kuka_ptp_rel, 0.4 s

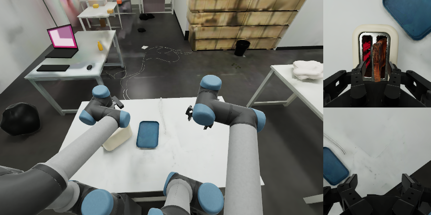R joints -203 -118 115 -89 -90 18, 327 -242 352, 2 -1 -100, -65 -76 -1, 85. L joints -198 -97 119 -117 -84 31, 459 266 236, 10 7 -99, -75 -65 -13, 44. Camera -85 -33 973, 66 -3 -75, -5 -100 -1

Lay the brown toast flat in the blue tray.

L: PTP_REL {A1 -0.01, A2 1.57, A3 2.50, A4 -4.07, A5 0.00, A6 -0.01}
L: GRIP(44.4)
